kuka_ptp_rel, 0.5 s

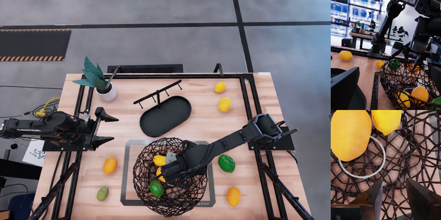R joints 23 124 107 -70 9 40, -141 -55 114, 11 11 -99, 95 -31 8, 24. L joints -2 1 0 4 1 -12, -16 223 213, -7 -100 5, -98 8 19, 80. Camera -253 14 919, 41 0 -91, 0 -100 0

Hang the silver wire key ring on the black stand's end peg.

R: PTP_REL {A1 -0.55, A2 3.07, A3 2.92, A4 -2.01, A5 -1.22, A6 -0.09}
R: GRIP(23.7)
